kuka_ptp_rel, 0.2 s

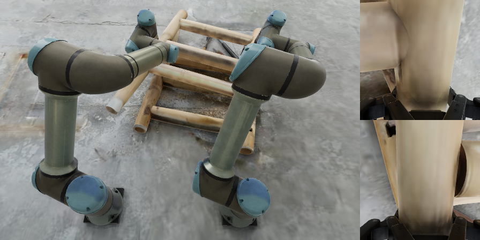R joints 67 -54 79 -123 -83 -2, 745 -416 108, 17 7 -98, 34 93 13, 71. L joints 67 -54 81 -134 -84 3, 771 118 114, 31 -1 -95, 40 91 12, 76. Camera -155 -17 952, 52 -1 -85, 1 -100 2

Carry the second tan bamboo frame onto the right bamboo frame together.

R: PTP_REL {A1 -0.02, A2 0.41, A3 0.29, A4 -0.73, A5 0.01, A6 -0.03}
R: GRIP(31.4)
L: PTP_REL {A1 -0.07, A2 0.30, A3 0.03, A4 -0.37, A5 0.02, A6 -0.07}
L: GRIP(36.0)
